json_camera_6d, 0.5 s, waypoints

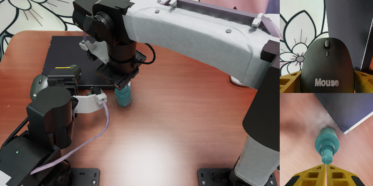R -47 -33 518, -8 39 92, 62 -70 35, 0. L -194 -29 526, -15 -65 74, -9 76 65, 57. Camera 581, -1 -46 -89
{"right": {"position": [-0.047, -0.033, 0.518], "rotation": [-0.780, -0.598, 0.185, 0.621, -0.700, 0.353], "gripper": 0.000}, "left": {"position": [-0.194, -0.029, 0.526], "rotation": [0.984, -0.036, 0.174, -0.087, 0.756, 0.648], "gripper": 0.057}}

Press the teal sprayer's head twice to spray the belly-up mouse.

{"right": {"position": [-0.053, -0.044, 0.509], "rotation": [-0.771, -0.618, 0.157, 0.628, -0.694, 0.353], "gripper": 0.000}, "left": {"position": [-0.165, -0.027, 0.529], "rotation": [0.963, 0.187, -0.194, -0.029, 0.788, 0.615], "gripper": 0.052}}
